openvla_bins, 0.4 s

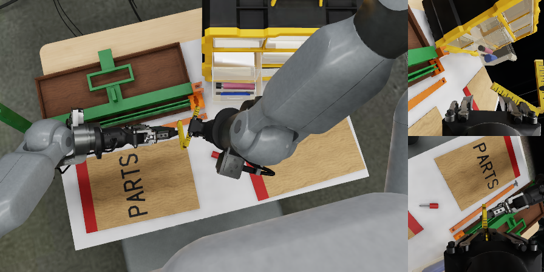R -28 -13 988, -39 -3 92, -89 -25 -39, 7. L -73 -12 1083, 93 -11 35, 36 16 -92, 50. Camera 1197, 0 -21 -98

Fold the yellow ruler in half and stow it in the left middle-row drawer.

128 128 128 128 128 128 0 143 109 107 128 128 128 148
